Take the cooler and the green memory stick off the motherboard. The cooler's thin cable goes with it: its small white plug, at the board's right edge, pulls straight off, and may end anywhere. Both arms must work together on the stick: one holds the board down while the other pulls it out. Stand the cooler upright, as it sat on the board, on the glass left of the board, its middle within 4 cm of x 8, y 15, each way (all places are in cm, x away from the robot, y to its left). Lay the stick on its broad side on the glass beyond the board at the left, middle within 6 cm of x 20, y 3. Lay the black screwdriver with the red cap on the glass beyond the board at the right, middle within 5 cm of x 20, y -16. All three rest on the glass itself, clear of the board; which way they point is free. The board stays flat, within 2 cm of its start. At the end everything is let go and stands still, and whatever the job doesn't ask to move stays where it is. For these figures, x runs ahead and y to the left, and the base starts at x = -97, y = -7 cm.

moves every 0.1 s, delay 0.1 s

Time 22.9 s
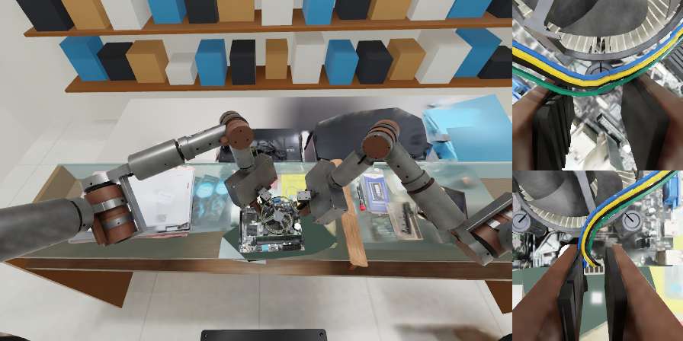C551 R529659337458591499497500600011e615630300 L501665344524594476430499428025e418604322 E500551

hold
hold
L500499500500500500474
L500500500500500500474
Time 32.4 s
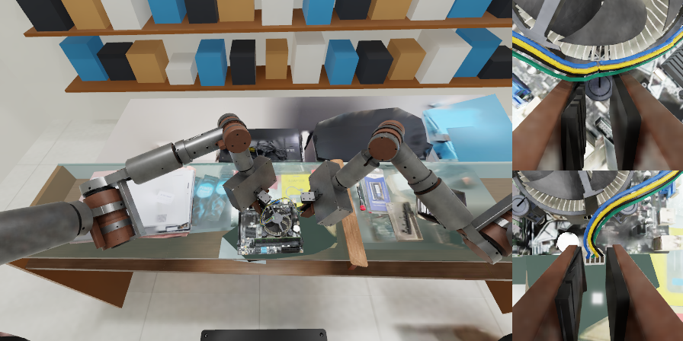C551 R531658336458591500498500600012e619629300 L500665342524594476431500428012e416606321 E500551

L500500500500500500488
L500500500500500500488
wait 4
R500494500 L500494500
R500489500 L500489500
R500485501 L501486500
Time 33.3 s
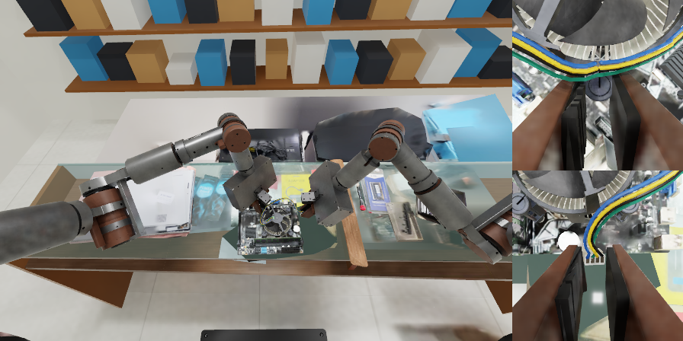C551 R531658336458591499498500600012e619629301 L500664342524594476431500428012e416606321 E500551

R500483501 L500484500
R497476502 L498477501
R494469502 L497471502
R480477508 L484478508
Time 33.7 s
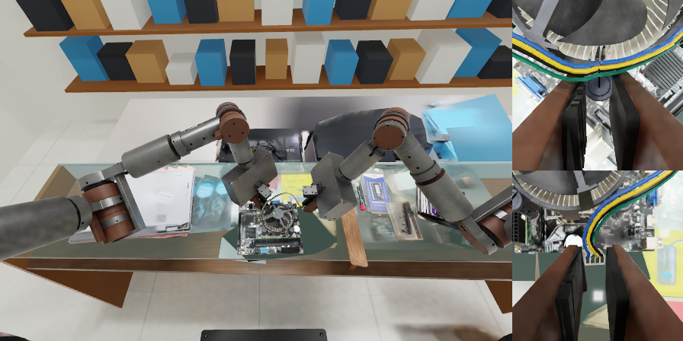C551 R531649336459591499499500600012e616626305 L500655341524594476430500428012e415603323 E500551

R466488513 L471486512
R461494515 L464494515
R459497514 L462499516
R458499514 L460500516
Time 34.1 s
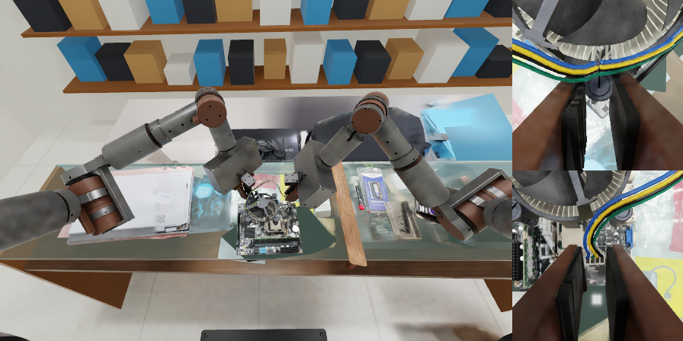C551 R517644341458591500499500600012e604621310 L488650346524594476431500428012e406602325 E500551

R460499514 L461500515
R459498513 L461500516
R459498514 L460500516
R461501513 L461502515
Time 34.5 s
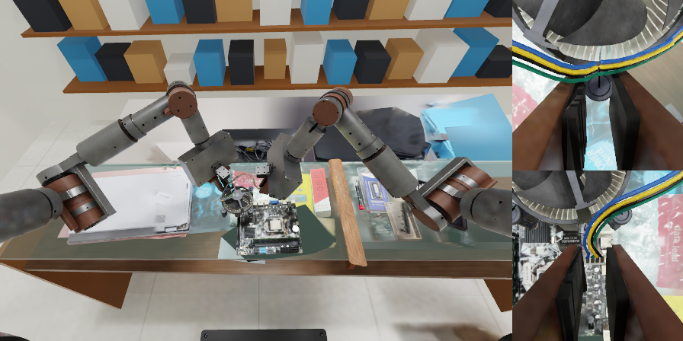C551 R499644348458591500499500600012e589616313 L471650353524594476430500428012e394602326 E500551

R463505512 L463504515e478503497
R473515508 L472513511e485507494
R485525504 L482523506
R494527501 L491526502
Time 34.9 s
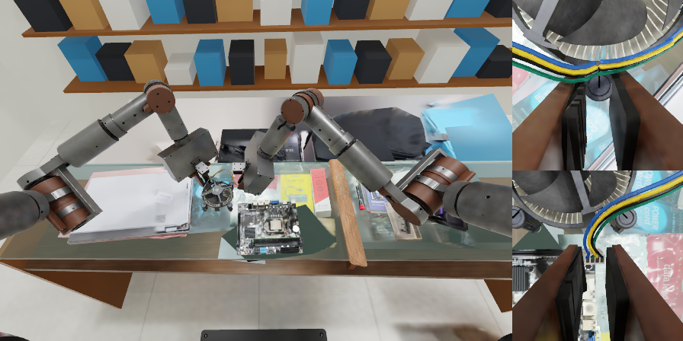C551 R485648353457590500498499600012e578611313 L457654358524594477431500428012e385604325 E500551

R499526499 L497526500
R500520499 L500518500
R500513499 L500512499
R500509499 L500508500
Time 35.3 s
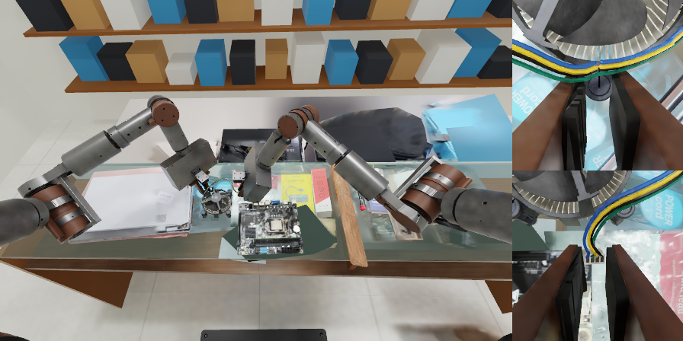C551 R485658353457590500499499600012e577614311 L455663359524594476431499428012e384607322 E500551

R500508499 L500508499
R500505499 L500504499
hold
hold
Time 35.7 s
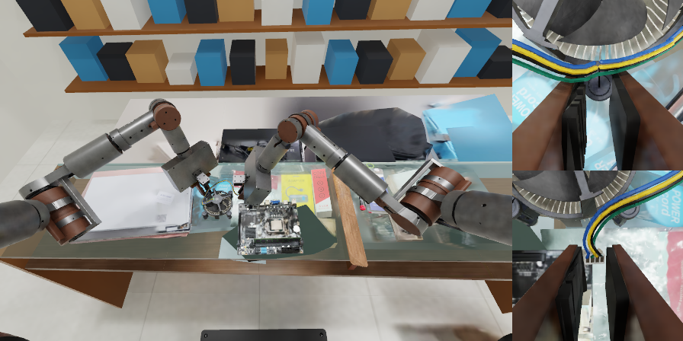C551 R485661353457590500499499600012e578615310 L456666359525594476431500428012e384608322 E500551

hold
hold
R500499501500500500514 L500500500500500500514
R500499501500500500507 L500500500500500500511
hold
